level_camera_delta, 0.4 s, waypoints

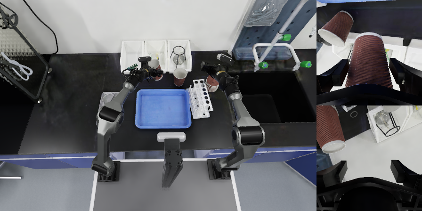R 287 780 639, -10 53 84, -91 -40 14, 85. L -27 871 682, 37 68 63, -93 32 20, 75. Camera 1047, 0 89 46, 100 0 0

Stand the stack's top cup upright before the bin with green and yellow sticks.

R551542497493493467501 L504550517515518529499
